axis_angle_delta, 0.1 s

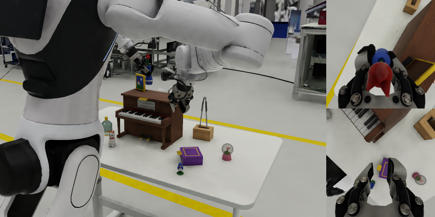R 339 -183 192, 26 36 -90, 79 -61 -2, 28. L 560 97 267, 32 -56 -76, -87 -50 0, 22. Camera -658 -730 565, 81 50 -31, 52 -85 0

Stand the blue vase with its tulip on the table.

right position: 1.8 1.7 1.6; rotation: 0.17 -0.44 0.88 2.2; gripper: 2.7
left position: 0.6 1.4 -0.9; rotation: -0.02 -0.02 1.00 2.4; gripper: 0.8
